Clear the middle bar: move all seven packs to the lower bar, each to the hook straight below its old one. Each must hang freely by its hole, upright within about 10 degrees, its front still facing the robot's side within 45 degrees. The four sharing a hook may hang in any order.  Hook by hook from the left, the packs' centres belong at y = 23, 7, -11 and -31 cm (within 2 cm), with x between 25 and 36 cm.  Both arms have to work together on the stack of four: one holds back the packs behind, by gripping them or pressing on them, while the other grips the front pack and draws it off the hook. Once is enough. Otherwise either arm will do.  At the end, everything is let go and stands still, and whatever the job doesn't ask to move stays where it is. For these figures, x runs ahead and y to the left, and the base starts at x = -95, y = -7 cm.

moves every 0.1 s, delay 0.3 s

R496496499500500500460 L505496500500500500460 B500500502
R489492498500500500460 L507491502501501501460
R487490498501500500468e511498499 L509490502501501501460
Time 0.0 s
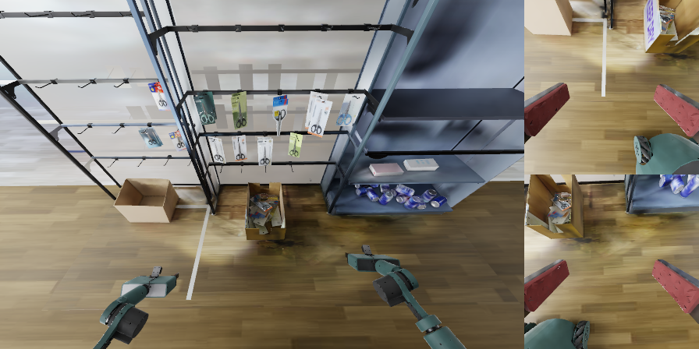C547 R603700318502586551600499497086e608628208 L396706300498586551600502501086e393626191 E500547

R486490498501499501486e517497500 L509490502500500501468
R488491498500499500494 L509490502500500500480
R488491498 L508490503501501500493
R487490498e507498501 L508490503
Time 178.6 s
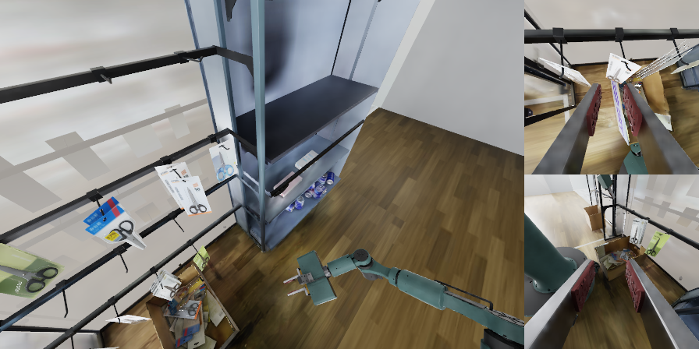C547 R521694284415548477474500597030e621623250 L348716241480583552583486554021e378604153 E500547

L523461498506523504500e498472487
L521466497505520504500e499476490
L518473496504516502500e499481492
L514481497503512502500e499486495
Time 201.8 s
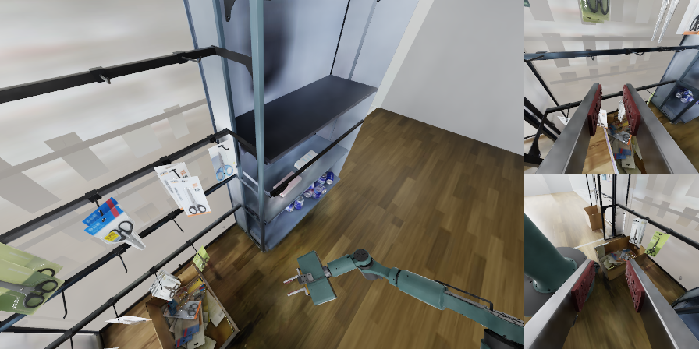C547 R521694284415548477474500597030e621623250 L379667231461524589591499540020e436585146 E500547

done
